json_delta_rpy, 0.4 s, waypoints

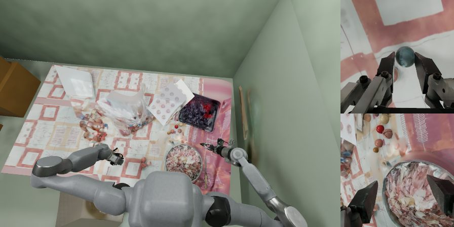R 369 -236 226, 33 54 -77, -17 -77 -61, 68. L 213 391 54, -7 -19 -98, -93 36 0, 25. Camera 64 6 1435, 41 2 -91, 10 -100 2

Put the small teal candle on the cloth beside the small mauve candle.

{"right": {"position": {"x": -0.1, "y": 0.0, "z": -0.1}, "rotation": {"roll": 0.2, "pitch": 0.0, "yaw": -0.6}, "grip": 0.77}, "left": {"position": {"x": -1.9, "y": 1.8, "z": -19.4}, "rotation": {"roll": -0.1, "pitch": 0.6, "yaw": 0.2}, "grip": 0.00}}
